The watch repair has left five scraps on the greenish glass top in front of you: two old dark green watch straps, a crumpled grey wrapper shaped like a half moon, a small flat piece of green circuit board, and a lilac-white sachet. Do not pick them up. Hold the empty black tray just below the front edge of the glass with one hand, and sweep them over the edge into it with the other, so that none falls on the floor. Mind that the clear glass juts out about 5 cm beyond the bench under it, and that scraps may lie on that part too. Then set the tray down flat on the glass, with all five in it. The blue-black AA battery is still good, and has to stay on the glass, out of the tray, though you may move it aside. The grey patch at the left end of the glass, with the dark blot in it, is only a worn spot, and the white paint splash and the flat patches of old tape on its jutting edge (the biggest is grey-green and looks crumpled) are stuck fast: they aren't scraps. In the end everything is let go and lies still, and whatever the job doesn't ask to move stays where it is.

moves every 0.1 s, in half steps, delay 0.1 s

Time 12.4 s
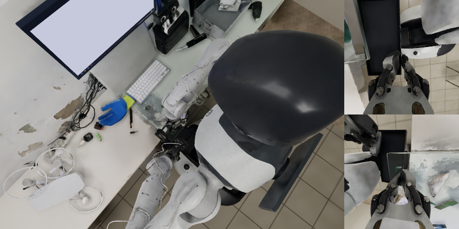C577 R505745282499593463427524564000e556676363 L512755256539584538569501428002e471655170

R540504464485502476500
R537504467481500474500
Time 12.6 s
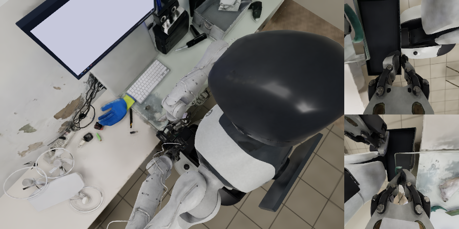C577 R509745278506591459430533563000e556678362 L512755256539584538569501428002e471655170

R500500500500500500500
R500500500500500500500
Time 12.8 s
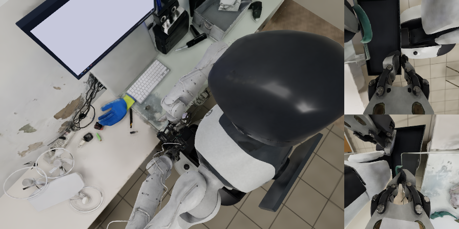C577 R511745277511589456432539562000e556679361 L512755256539584538569501428002e471655170

hold
R504500499
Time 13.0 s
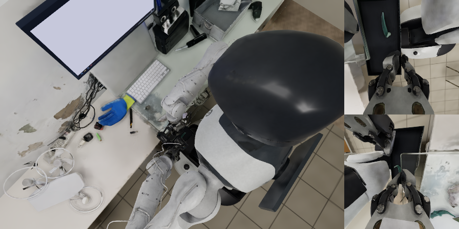C577 R511744277511589456431539562000e556679361 L512755256539584538569501428002e471655170

R513500487491502489500
R525500474481502480500 L498500501
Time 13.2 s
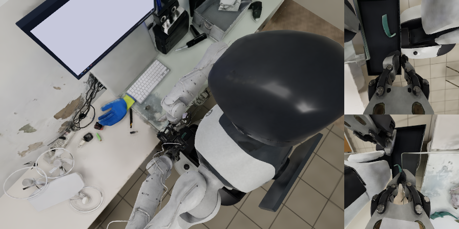C577 R512744276513588455432541561000e556680361 L512755256539584538569501428002e471655170

R514490483487502487500
R499478498e489476506
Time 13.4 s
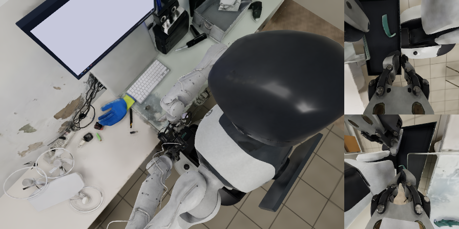C577 R514744274518584449436549559000e557681361 L512755256539584538569501428002e471655170

R472466523505500506500e486454514
R452466545511500514500
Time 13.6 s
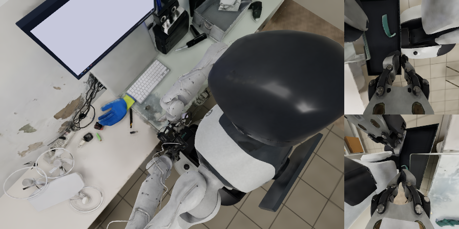C577 R513742274518584449436550559000e556679362 L511755256539584538569501428002e471655170

R438476556519504526500 L504500502
R434488565524506535500 L509500505
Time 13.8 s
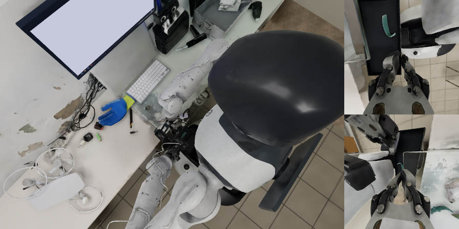C577 R508739279513587453434543562000e555674363 L511755256538584538569501428002e471656170

R435492566526504538500 L516500510
R436496568528504537500e505460519 L523498512
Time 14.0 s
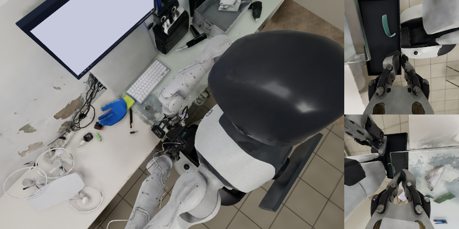C577 R501738286500592461431528566000e556671365 L512756257538584538570501428002e471656171

R432500571520504528500 L527498511
R428506577515502519500 L527498511
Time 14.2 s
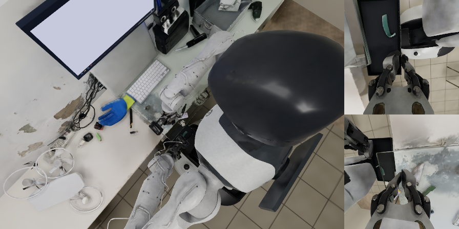C577 R494738292488594469429513569000e556668367 L513756259538584538570501428002e470658172

R438510566509502511500 L523498509
R456508547 L518498506
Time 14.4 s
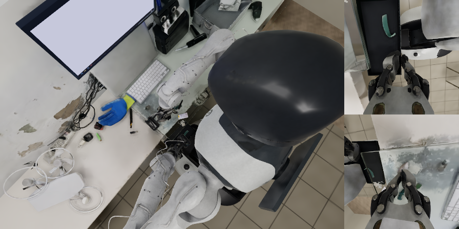C577 R487738300482595473429506570000e556666367 L515756260538584538570501428002e470659173

R477506522 L513498503
R489502506 L510498500
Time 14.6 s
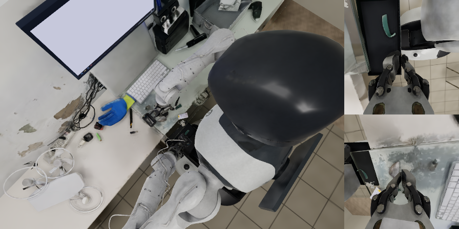C577 R484739304481595474429505570000e556666367 L516756260538584538570501428002e470660173

L507500499
L506500498
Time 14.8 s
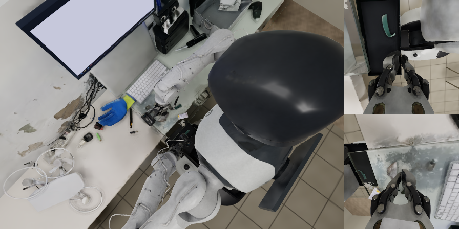C577 R483739304481595474429505570000e556665367 L517755260538584538570501428002e470660173

L504500499
hold
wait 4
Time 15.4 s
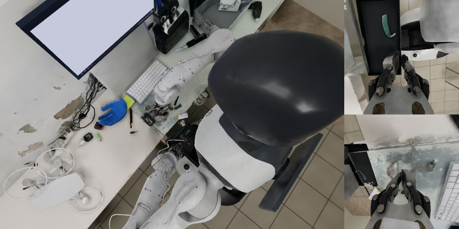C577 R483739304481595474429505570000e556666367 L517756260538584538570501428002e470660173

R500516500
R500532500
R506530498
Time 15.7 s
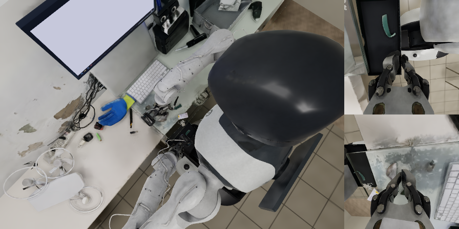C577 R482741304480595474429504570000e556666367 L517756260538584538570501428002e470661173

R507520496
R511508488
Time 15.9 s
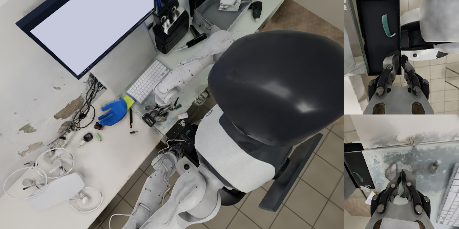C577 R483744304481595474429505570000e556667367 L517756260538584538570501428002e470661173

R520504481
R527502476
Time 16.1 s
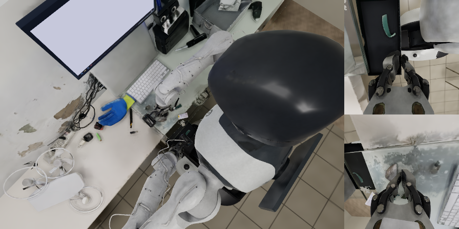C577 R484744303481595474429504570000e556668366 L517756260538584538570501428002e470661173

R526502478
R531502475
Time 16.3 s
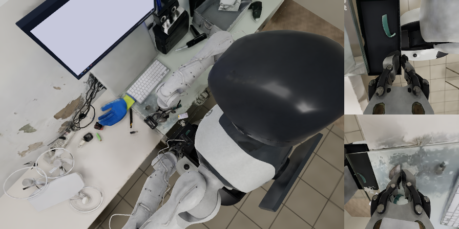C577 R486744301480595474429505570000e556668367 L517756260538584538570501428002e470661173

R536502468
R545504458495500491500
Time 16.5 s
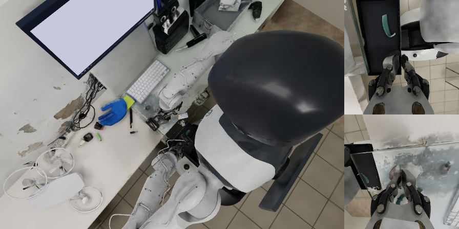C577 R489744298480595474429504570000e556668367 L517756260538584538570501428002e470661173

R553504454490500485500
R556504449488498482500e504530492
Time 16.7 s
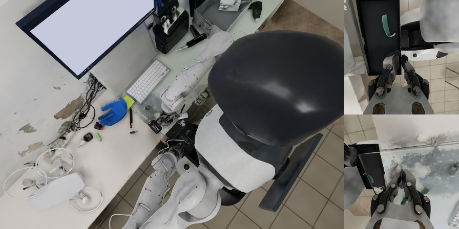C577 R492744294483595472430508571000e557669366 L517756260538584538570501428002e470661173

R558504447488498479500e503532487
R552504450487498477500
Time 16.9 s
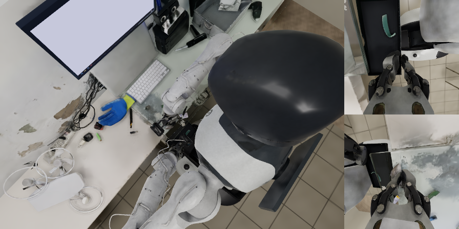C577 R497744290489594469430515570000e557672366 L517756260538584538570501428002e470661173

R547504456486498480500
R541504461485498479500
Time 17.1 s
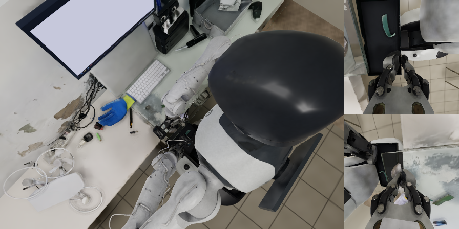C577 R502744285496593464431523568000e557674364 L517756260538584538570501428002e470661173

R542504463484498474500
R539504463480500472500
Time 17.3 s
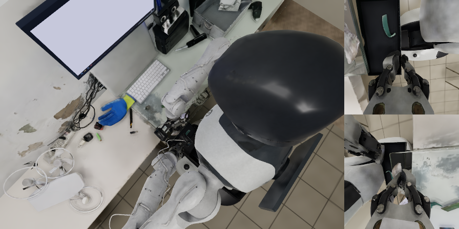C577 R506744281503591459432532566000e556676363 L517756260538584538570501428002e470661173

R539504463476500471500
R520492481485500481500
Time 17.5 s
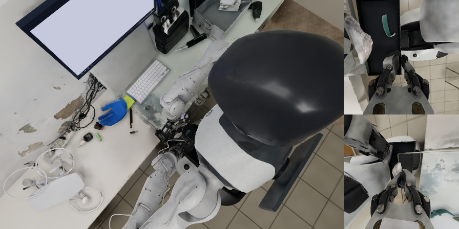C577 R510744277512587452436544563000e556678362 L517756260538584538570501428002e470661173

R502480499495500494500e494480505
R486464530504506507500e503456526
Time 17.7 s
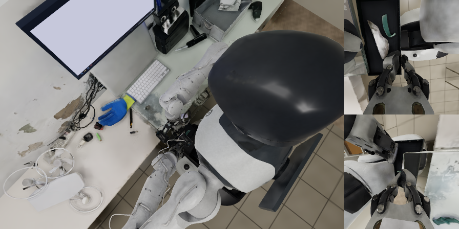C577 R512743275517584448438550561000e557679362 L517756260538584538570501428002e470661173

R479462559514510514500
R490472583522516523500 L502500506
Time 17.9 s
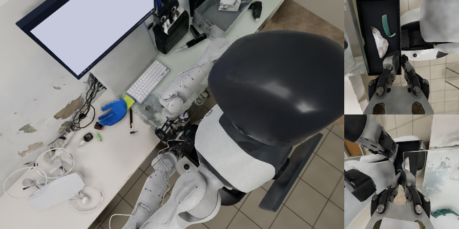C577 R510740279513586450438547564000e557674365 L517756260538584538570501428002e470661173

R502480591528520531500 L507500512
R514488602529520533500 L512498524
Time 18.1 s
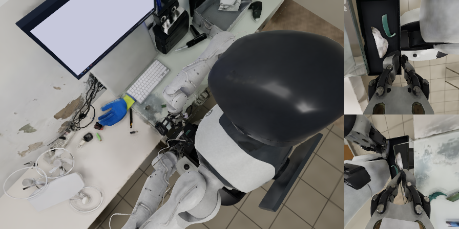C577 R509737288501591458439534572000e562670370 L518756261538584538569501428002e469661174

R516492608529516533500 L514498530
R512500591521510522500 L510498528
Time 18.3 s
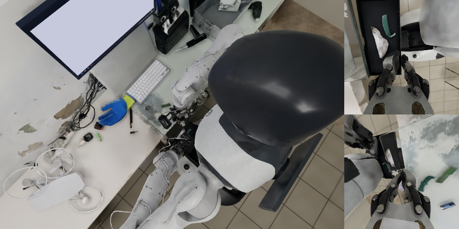C577 R510736298487594468441519579000e569666375 L520756263539584538570500428002e469664175

R509504568512504511500 L508498522
R504504536504502505500 L500500513
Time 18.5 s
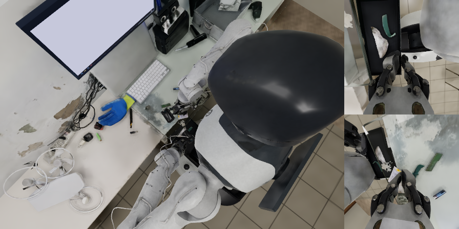C577 R510737307480595475442510581000e576664379 L521755265539584538569500428002e468666177

R502502512 L497500505
L493502501
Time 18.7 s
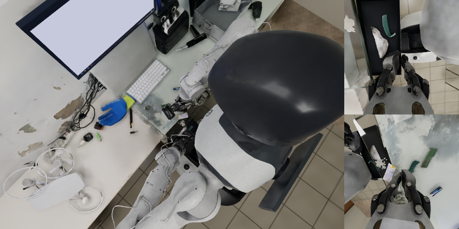C577 R511737310479595476443508582000e578663380 L522755266539584538569501428002e468667178

L493502501
L493502501
L494500502
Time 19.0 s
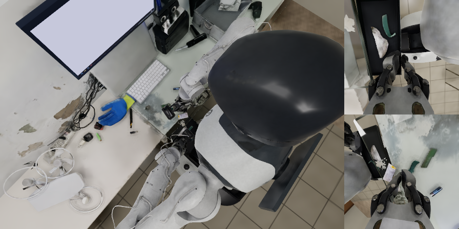C577 R510737310478595476443508582000e578663380 L521755266539584538569501428002e468667178

hold
hold
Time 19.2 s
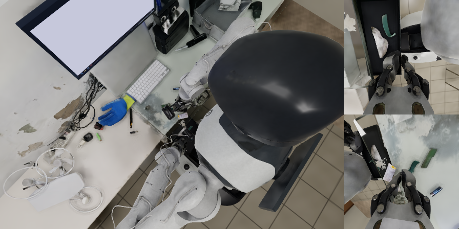C577 R511737310478595476443508582000e578663380 L521755267539584538569501428002e468667178

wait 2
R500526500
R500550500
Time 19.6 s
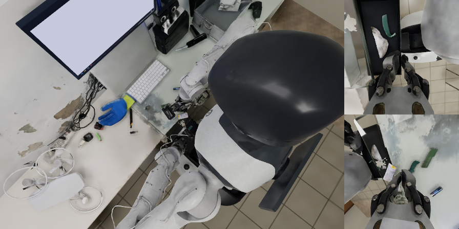C577 R510738310478595476443508581000e578664380 L521755267539584538569501428002e468667178

R504544499
R505522496
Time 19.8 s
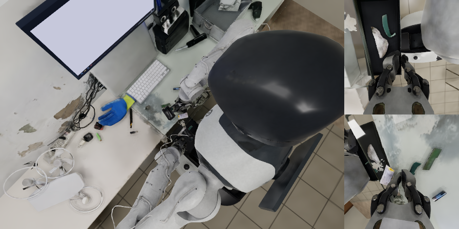C577 R511743310478595476443508582000e578666379 L521755267539584538569501428002e468667178

R507506486497498497500
R513504479495498494500
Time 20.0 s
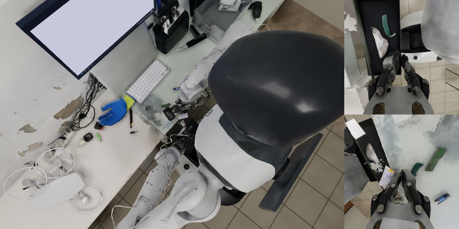C577 R511744309479595475443509581000e578667379 L521755267539584538569501428002e468667178

R517502476494500492500
R517500476494500492500
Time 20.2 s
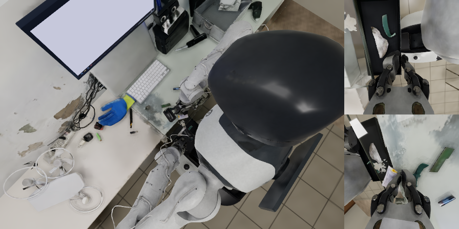C577 R513745307481595473443512581000e578667379 L521755267539584538569501428002e468667178

R520498468492498491500
R525498461490498490500
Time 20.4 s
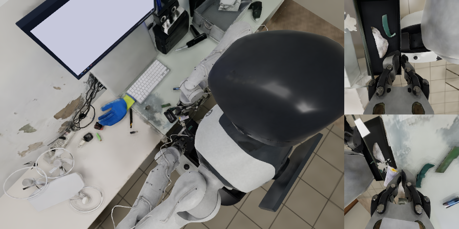C577 R515745305484594471443515581000e577668378 L521755267539584538569501428002e468667178

R527498457487492487500
R528498459486486486500
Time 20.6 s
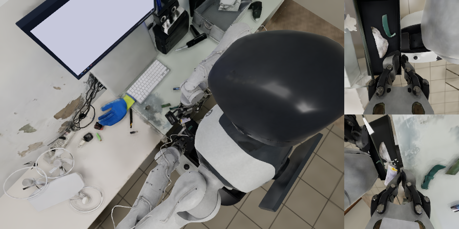C577 R518745301489594467442521579000e577669378 L521755267539584538569501428002e468667178

R527498460485486481500e490526488
R528498462482490478500e491528486
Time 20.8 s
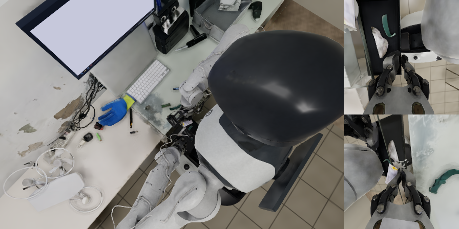C577 R521745297496592462440529575000e576671377 L521755267539584538569501428002e468667178

R527498460477496478500
R526500463473500476500
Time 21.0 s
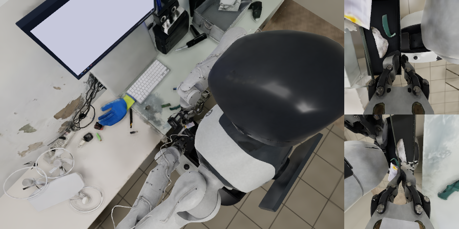C577 R525744292505589455440539570000e575673376 L521755267539584538569501428002e468667178

R510488481483500486500
R494476499
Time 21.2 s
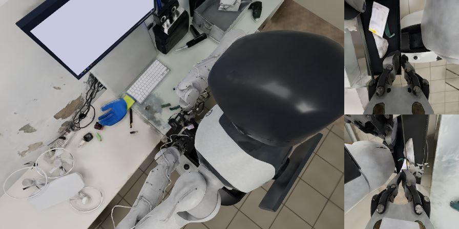C577 R527744289512584447444549566000e575675375 L521755267539584538569501428002e468667178

R473466524507510505500
R460462543515520509500
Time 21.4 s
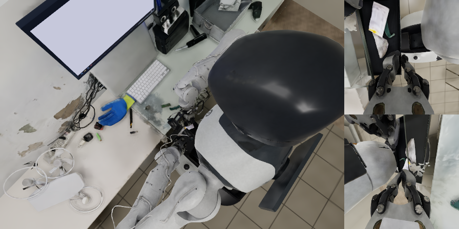C577 R527742290512584447445550567000e575675375 L521755267539584538569501428002e468667178

R459474554520532512500 L499500498
R465488552525540515500
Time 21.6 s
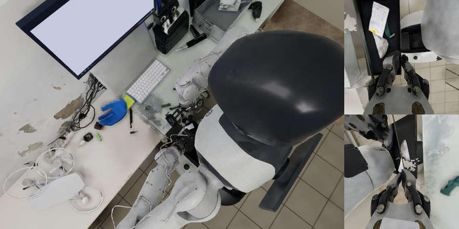C577 R523739294505587451450544575000e577672377 L521755267539584538569501428002e468667178

R472496551527542517500 L496500498
R475494549525542515500 L496500498
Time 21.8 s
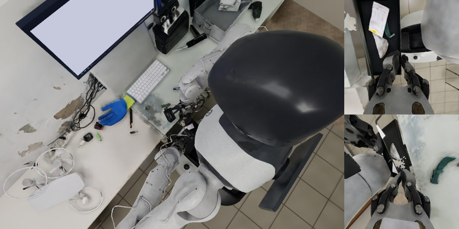C577 R519738300493592460461534586000e579670378 L521755267539584538569501428002e468667178

R477496550527542514500 L495500497
R474496550527542514500 L495500497
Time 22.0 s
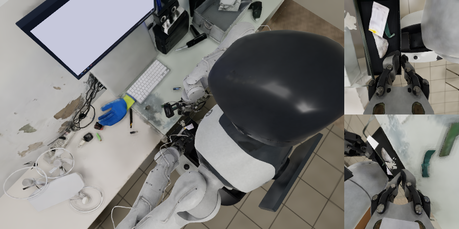C577 R516738305482594472474523594000e581669379 L520755266539584538569501428002e468666177

R465500565524538514500 L495500497
R455504578521534513500 L496500498
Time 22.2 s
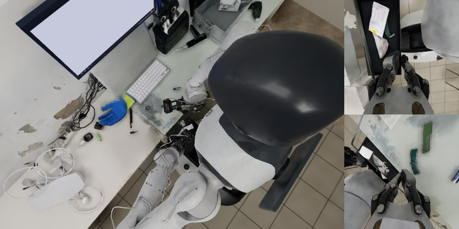C577 R513738311474595484488513598000e581668379 L520755266539584538569501428002e468666177

R458506575514520507500e511506501 L496500498
R465508562504506502500e517508502 L496500498
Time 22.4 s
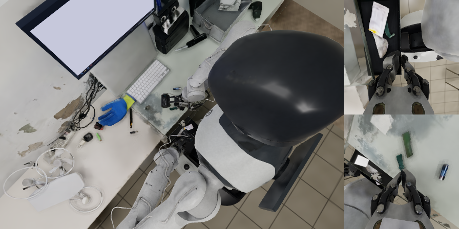C577 R509738319469595493498506600000e582668380 L520755266539584538569501428002e468666177

R479506535
R491502515
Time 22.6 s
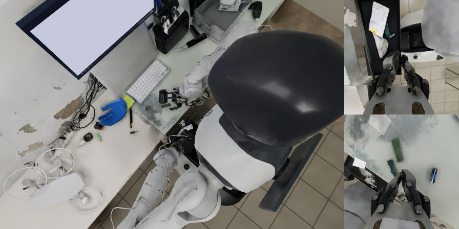C577 R506739324469595495499505600000e583669380 L519755266539584538569501428002e468665177

hold
R497498500
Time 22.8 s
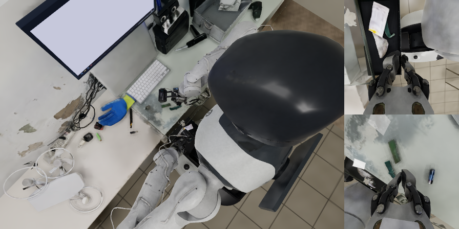C577 R506740325469595495499505600000e583669380 L519755266539584538569501428002e468665177

R496498501
R498498501
hold
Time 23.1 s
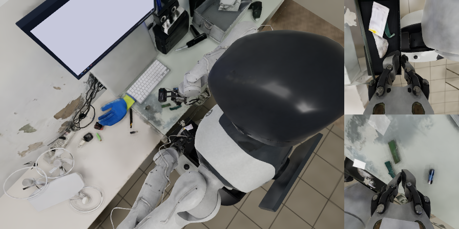C577 R506740325468595495500505600000e583669380 L519755266539584538569501428002e468665177

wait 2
R498514494500490500500 L503500503
R495530488500480500500 L505500506
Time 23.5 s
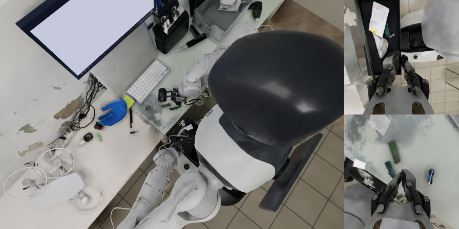C577 R505740325468595494498505600000e583669380 L519755266539584538569501428002e468665177

R498534491502486499500 L509500511
R502524493 L513500513503502500499
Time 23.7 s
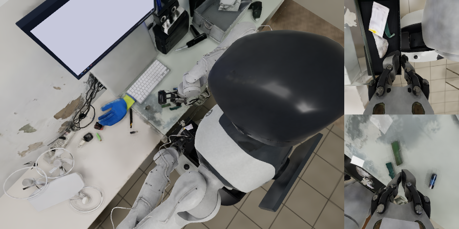C577 R505742324468595492492505599000e583670379 L520755266538584538569501428002e468666177

R503512485 L514500514
R505506475 L517500512501502502499
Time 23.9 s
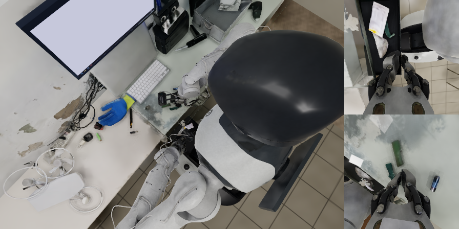C577 R505744323469595492491505599000e582670379 L520755268538584539569502428002e468667178

R505504468 L519500510
R505502465 L520498512502504499499
